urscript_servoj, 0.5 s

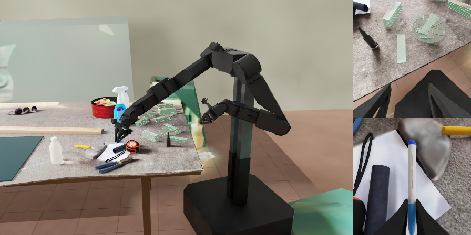R joints -59 2 66 -26 -55 5 32, 680 -34 42, 55 31 -77, 48 -88 -1, 11. L joints -27 -19 -27 138 5 -9 -57, 188 58 133, 56 -50 -66, -67 -75 0, 53. Camera 927 1698 809, -31 -89 -34, -94 33 0
servoj([-1.0239, 0.0393, 1.1482, -0.4576, -0.9613, 0.0873, 0.5622]) # right
rq_move(226) # right
servoj([-0.4749, -0.3254, -0.4675, 2.4149, 0.0914, -0.1634, -1.0010]) # left
rq_move(119) # left

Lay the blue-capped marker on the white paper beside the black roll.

servoj([-1.0183, 0.0089, 1.1593, -0.3687, -0.9560, 0.1259, 0.5339]) # right
rq_move(237) # right
rq_move(117) # left
